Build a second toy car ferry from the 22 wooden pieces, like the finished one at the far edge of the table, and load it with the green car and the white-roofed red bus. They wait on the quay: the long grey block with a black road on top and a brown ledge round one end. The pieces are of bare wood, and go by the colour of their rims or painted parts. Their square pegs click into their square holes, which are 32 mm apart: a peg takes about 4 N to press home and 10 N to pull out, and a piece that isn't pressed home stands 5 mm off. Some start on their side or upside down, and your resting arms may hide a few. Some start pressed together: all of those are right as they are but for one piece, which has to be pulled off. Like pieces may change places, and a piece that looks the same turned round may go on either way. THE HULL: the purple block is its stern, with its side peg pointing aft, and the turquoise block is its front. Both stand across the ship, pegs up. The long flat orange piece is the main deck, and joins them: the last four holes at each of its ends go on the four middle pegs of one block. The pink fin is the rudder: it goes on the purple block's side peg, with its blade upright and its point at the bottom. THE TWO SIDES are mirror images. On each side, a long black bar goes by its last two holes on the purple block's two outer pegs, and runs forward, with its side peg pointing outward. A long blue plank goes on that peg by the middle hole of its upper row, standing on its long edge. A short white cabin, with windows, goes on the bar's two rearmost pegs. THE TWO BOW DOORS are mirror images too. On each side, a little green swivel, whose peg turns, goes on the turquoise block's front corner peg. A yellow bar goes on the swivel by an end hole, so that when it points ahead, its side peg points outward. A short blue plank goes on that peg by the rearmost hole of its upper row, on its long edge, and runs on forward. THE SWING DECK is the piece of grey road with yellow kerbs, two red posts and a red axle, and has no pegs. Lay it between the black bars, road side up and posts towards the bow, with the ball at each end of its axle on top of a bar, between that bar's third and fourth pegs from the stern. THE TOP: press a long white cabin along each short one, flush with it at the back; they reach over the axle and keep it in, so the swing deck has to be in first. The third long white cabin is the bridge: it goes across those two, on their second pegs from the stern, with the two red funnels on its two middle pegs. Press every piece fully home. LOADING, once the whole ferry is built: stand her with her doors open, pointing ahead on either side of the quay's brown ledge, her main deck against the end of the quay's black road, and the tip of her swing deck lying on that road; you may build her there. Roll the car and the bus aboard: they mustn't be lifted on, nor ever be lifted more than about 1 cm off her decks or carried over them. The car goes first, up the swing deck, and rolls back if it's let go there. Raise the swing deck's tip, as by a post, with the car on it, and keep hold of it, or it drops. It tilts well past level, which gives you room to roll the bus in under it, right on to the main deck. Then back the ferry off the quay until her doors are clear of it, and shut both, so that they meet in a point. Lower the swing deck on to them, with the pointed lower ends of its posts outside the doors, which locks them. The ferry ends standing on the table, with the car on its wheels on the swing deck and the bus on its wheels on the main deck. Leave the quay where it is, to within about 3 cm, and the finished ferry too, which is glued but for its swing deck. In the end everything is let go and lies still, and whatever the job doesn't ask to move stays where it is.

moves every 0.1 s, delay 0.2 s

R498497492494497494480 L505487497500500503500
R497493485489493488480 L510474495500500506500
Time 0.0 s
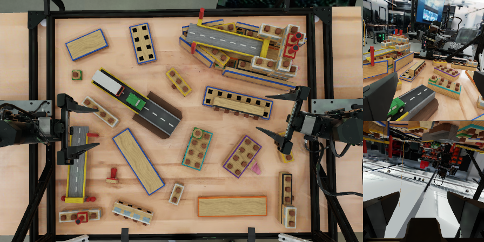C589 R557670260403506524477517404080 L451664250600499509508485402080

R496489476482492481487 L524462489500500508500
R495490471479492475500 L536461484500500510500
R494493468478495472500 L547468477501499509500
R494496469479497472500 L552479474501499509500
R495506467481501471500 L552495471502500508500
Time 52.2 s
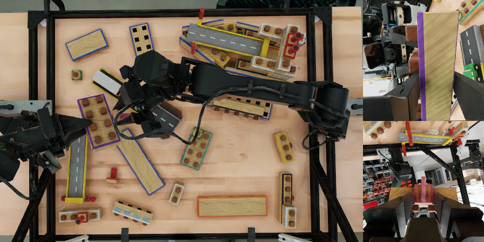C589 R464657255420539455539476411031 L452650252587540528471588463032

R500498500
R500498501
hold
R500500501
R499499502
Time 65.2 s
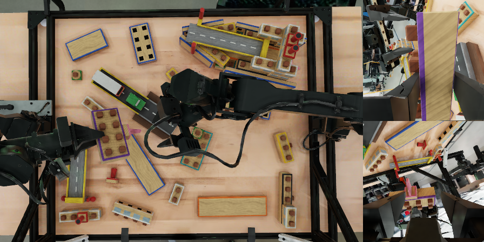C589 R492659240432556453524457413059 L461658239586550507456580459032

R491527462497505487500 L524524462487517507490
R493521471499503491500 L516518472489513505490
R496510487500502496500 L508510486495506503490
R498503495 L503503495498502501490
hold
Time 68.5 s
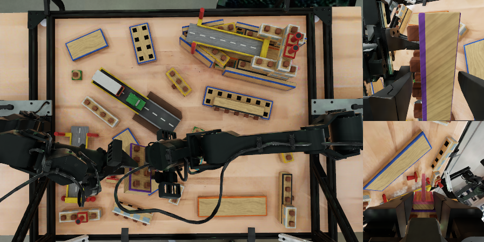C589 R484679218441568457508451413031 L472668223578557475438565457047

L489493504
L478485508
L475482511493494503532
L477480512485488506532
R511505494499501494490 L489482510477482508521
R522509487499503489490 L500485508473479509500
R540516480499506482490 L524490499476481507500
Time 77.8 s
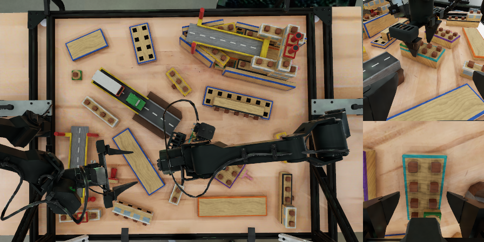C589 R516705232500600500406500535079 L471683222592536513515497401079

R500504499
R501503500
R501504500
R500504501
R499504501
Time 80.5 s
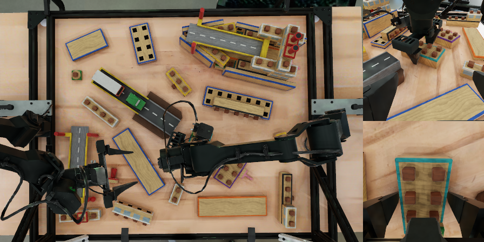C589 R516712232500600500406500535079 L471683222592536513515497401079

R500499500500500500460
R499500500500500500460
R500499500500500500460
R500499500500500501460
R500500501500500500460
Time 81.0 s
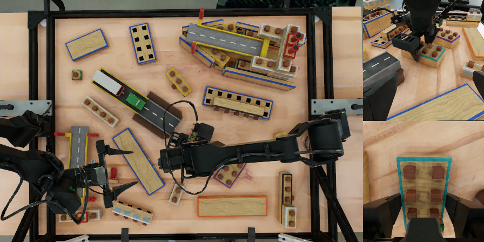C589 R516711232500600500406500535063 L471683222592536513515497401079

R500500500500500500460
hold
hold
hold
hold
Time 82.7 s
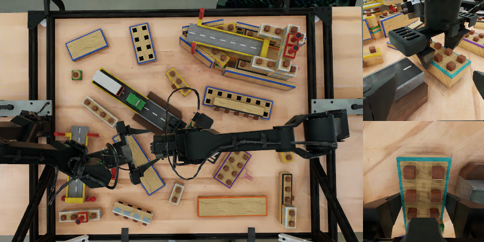C589 R512708240500600500416500554063 L486690237590535526528497404079

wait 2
R499501500
R499503500
R499505500
R499506500
R499505500499501500490
R499505500
R500505500
R500505500
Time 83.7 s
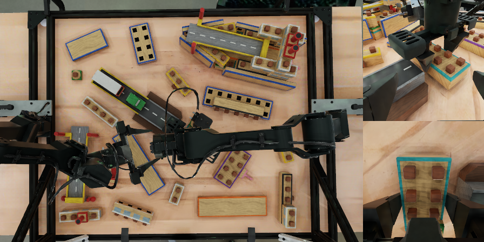C589 R511710240499600500417500555063 L486690237590535526528497404079

R500506500
R501506500
R501506500
R500500500
R500500500
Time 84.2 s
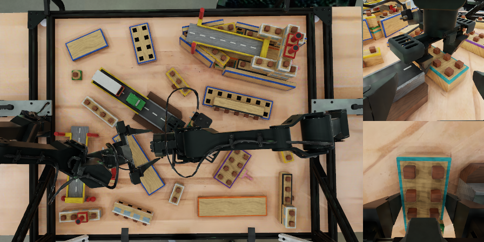C589 R511711240499600499417499555063 L486690237590535526528497404079

hold
hold
hold
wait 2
R501501500500500501514
R500501500499500501509
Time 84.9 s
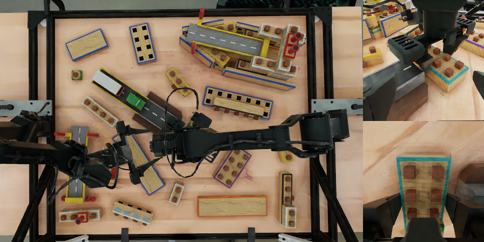C589 R511711240499600499417500555063 L486690237590535526528497404079

R500501500500500500508
hold
hold
hold
R502487500
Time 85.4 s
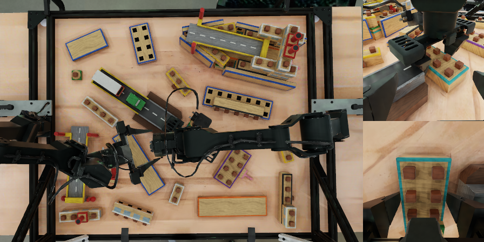C589 R511711240499600499417500555072 L486690237590535526528497404079

R502473500
R503460490500490501508
R505457480500480501508
R509468468501470500506
R512479463502464500500
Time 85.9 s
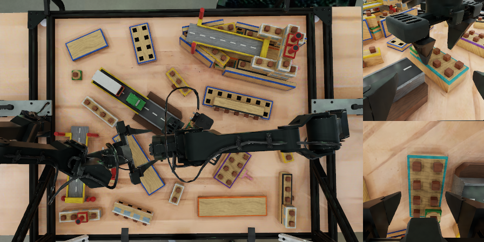C589 R512698237499600499410499544079 L486690237590535526528497404079

R514489460501462501500
R514492460501461501500
R516496462501461501500 L508499493498507501500
R518498463501462501500 L516498486497515502500
R520498464501462501500 L523492478496526501500
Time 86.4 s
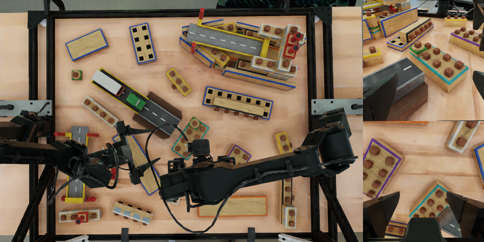C589 R520692218500600499402499481079 L486689237591535524527496404079

R520498465502462501500 L526487475497532500500
R521499466502461501500 L522480475497535496500
R523499467501461501500 L516477478498535494500
R524500468501462501500 L507473482499535491500
R525502469501462501500 L501471486500534488500
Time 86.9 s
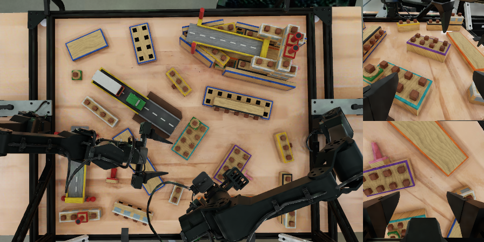C589 R531691200500600499436499423079 L498683226590533472474490404079

R526509470501462501500 L497474493500527489500
R526514472501462501500 L494479497500521490500
R521518478501470500500 L496490499500511495500
R515519485501479500500 L498497499500504498500
R507511494500491501500
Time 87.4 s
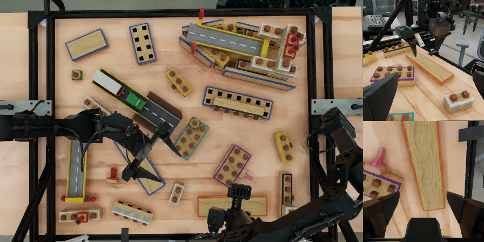C589 R544696186500600499495499400079 L497671222574519436435496424079

R503505499500497500500
R500499500
hold
hold
hold
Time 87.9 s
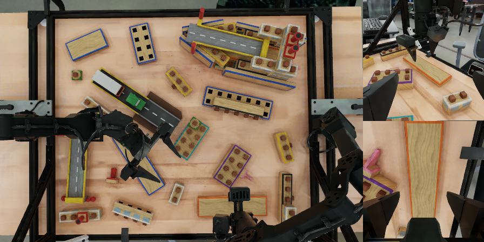C589 R546699185500600499503499400079 L497671222575519436436497423079

hold
R499509499
R499518498
R499524499
R500525500
R500520500
R500516499
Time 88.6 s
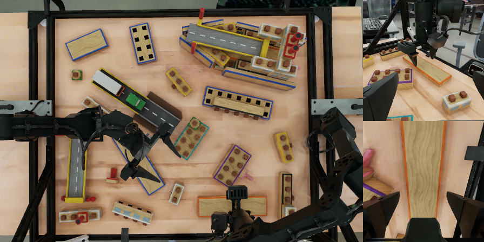C589 R545707185500600499503499400079 L497672222575519436436496423079

R500509500
R500503501
R501500500501500499460
R501500500501500500460
R500500499500499500460
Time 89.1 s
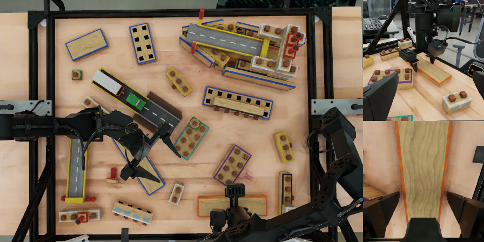C589 R545711185500600500503500400068 L497672222575519436436496423079

R500500500500500500460
R500500500500500500460
R500501500500500500460
hold
hold
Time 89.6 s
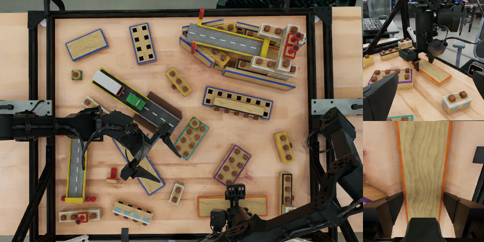C589 R545711185500600500503500400063 L497672222575519436436496423079

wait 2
R500487501 L498505511501497502500
R500474501 L495510521502495503500
R491466514500506500490 L490518533504491505500
R483464526500511500490 L486523538504490505500
R478467540500516500490 L482525541504489506500
R477469545500518501490 L480524539504489506500
R479477551500519500490 L482519530503491506500
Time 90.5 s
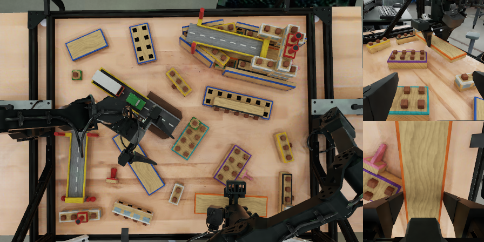C589 R540697194500600500490500400063 L491680237581528449448496415079

R480483554500520500490 L485515522502493505500
R484494556500521500490 L492508511501497502500
R486501556500522501490 L497503504
R492509546500517500490
R494514535500513500490
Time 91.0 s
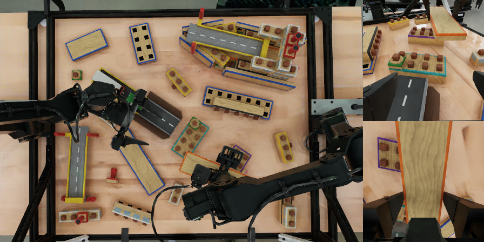C589 R530690220500600500456500410063 L485686247584535458457496410079

R497520517500507500490
R499523506
R500514500
R500505500
hold
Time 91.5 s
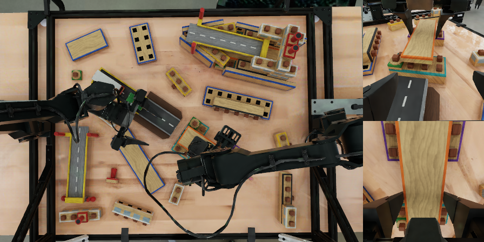C589 R528699229500600500445500416063 L485686247584535458457496410079

hold
hold
R499499501
R499498501
R499499501
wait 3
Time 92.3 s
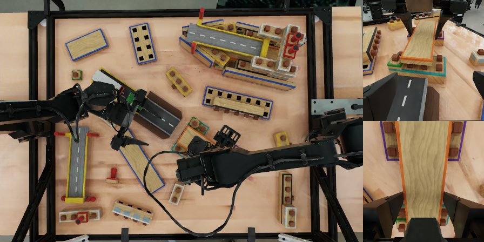C589 R528699229500600500445500416063 L485686247584535458457496410079

R501502500501500502490
R501503500502500503490
R501503500
R500501500
R500501500
R499502501500500501490
R500503500
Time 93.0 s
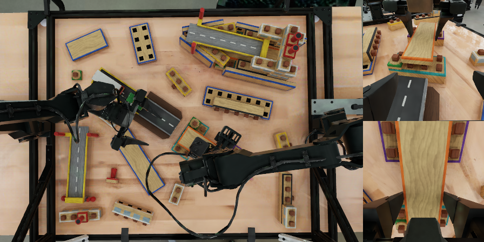C589 R528700229497600502446500416063 L485686247584535458457496410079

R500503500501500501490
R500501499501500502490
R500502501
hold
hold
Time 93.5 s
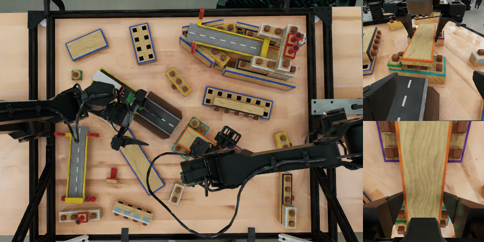C589 R528701229495600502446499416063 L485686247584535458457496410079

hold
R499500501
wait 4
R500500500
R500502500499500498490
R500502500
R500502500499500498490
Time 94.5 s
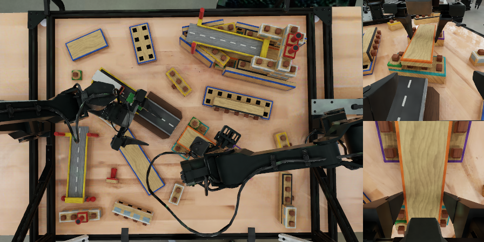C589 R528701229496600502445499416063 L485686247584535458457496410079

R500502500499500498490
R500504499498500497490
R500503500
R500503500
R500502500
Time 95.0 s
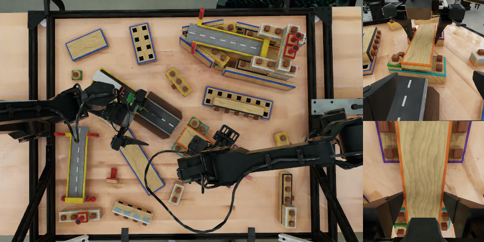C589 R528702230499600500445499416063 L485686247584535458457496410079

hold
R500500500
hold
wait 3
R500500500500500500518
R500500499500500501518
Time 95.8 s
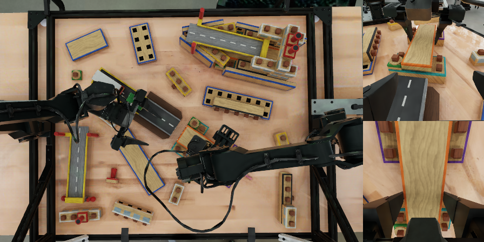C589 R528702230499600500445500416063 L485686247584535458457496410079

R500500500500500501516
hold
hold
hold
hold
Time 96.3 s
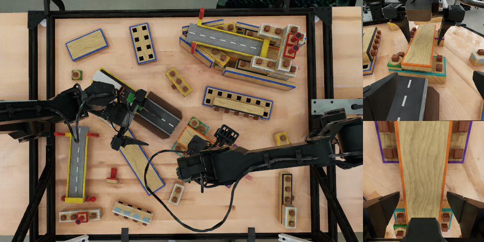C589 R528702230499600500445499416079 L485686247584535458457496410079

R500486500
R500470501
R493472504499504502460
R488482508499508504460
R482494510498510505460
R481499511498511506460
R480501512498511506465
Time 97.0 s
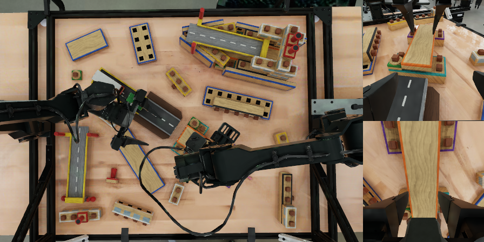C589 R523692232494600499438496421036 L485686247584535458457496410079

R481501512498511505480
R482501512498510505500
R484500512498509505500
R486501510498508504500
R488502509499507504500
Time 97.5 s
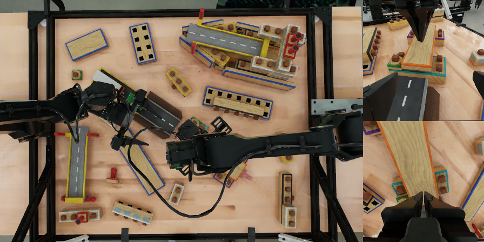C589 R514693238485599498426487434000 L485686247584535458457496410079

R491509506499505503500
R494517505499504502500
R497513503
R499505501
hold
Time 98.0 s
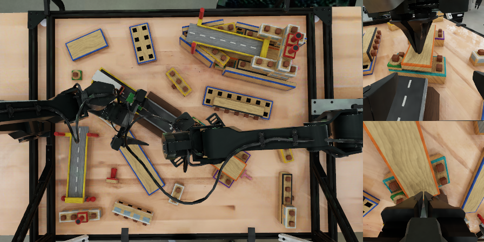C589 R510697241480598498421482441000 L485686247584535458457496410079

hold
R501504500500499499500
R501507500500499498500
R502509499500499497500
R503509499
R503506500500500498500
R503508500
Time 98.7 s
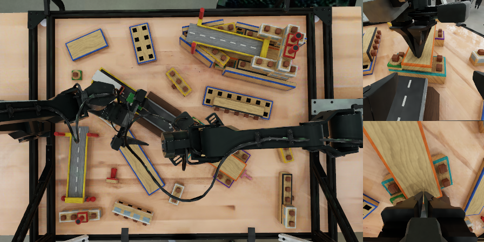C589 R510699241481598498421483440000 L485686247584535458457496410079

R504510500500500497500
R504510500501500497500
R504511500501500497500
R505513501500500497500
R505514500500500496500
R505513500500500496500
R506513500500500496500
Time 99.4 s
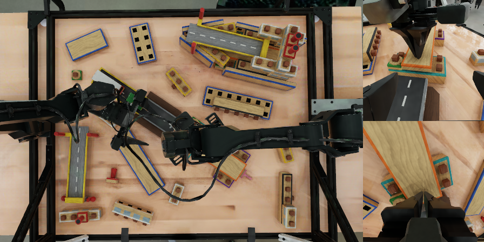C589 R510700241481598498421483440000 L485686247584535458457496410079

R507514499500500496500
R506514500501500496500
R507515500500500495500
R508515500500500495500
R507514500500500495500
R508515500500500495500
R507514500501500496500
R507513501501500496500
R507512500500500496500
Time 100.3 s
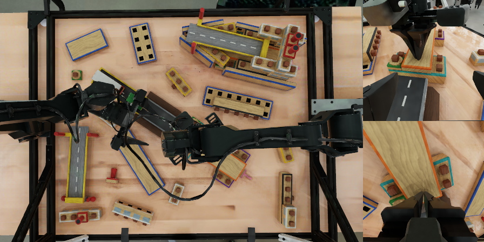C589 R510700241480598498422483440000 L485686247584535458457496410079

R507513499500500496500
R507513500500500496500
R507513501500500495500
R507513500500500495500
R507512500500500496500
R506512500501499496500
R507513500501499496500
R503500501500500498500 L514498496
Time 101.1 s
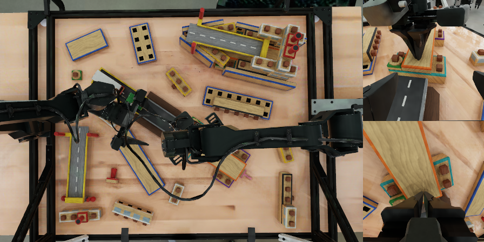C589 R510700241481598498422483440000 L485686247584535458457496410079

R499486500500501500500 L526498491500501500500
R502478493500499501500 L540498484500502500500
R508475487501497500500 L546501480
R525481474501492497500 L547503475500502499500
R538493464501489494500 L545505473500502499500
R550503462501487491500 L536506475
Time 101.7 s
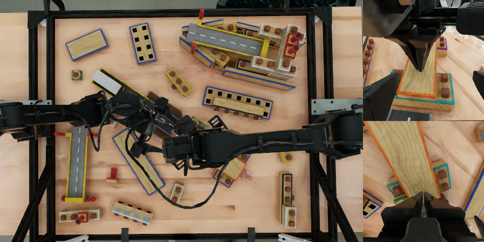C589 R514693236485599498424487436000 L504687239583535456454496411079

R553502464502486491500 L528506479500501500500
R551500471502487492500 L514504489
R548502476502488492500 L504500497
R531510487501493495500
R516518494501496498500
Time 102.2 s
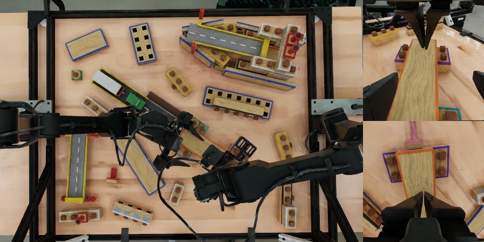C589 R540694221500600500439500421000 L515689231582535454452497412079

R505512499
R500503499
hold
hold
hold
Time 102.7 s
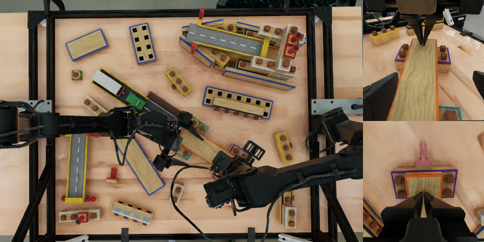C589 R544698219502600500442501418000 L515689231582535454452496412079

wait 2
R501503499
R502506499
R503506499
R502505500
R502506501501500498500
R503507501
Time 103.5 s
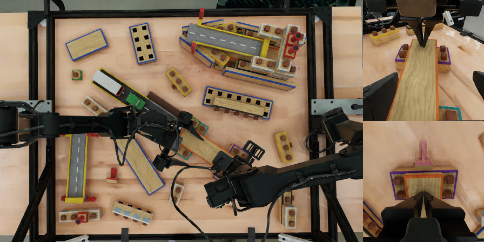C589 R544699219500600500442501418000 L515689231582535454452496412079

R504507500
R504508501
R504509501
R503509501501500497500
R504509501501500497500
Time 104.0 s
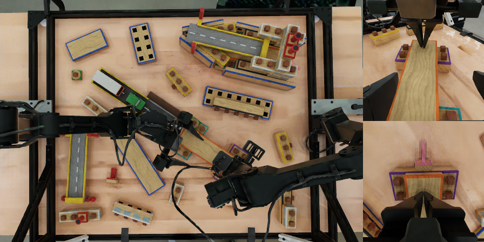C589 R545700219500600500442500418000 L515689231582535454452496412079

R503508501
R505509502501500497500
R505510502501500497500
R505511502501500497500
R505510502501500497500
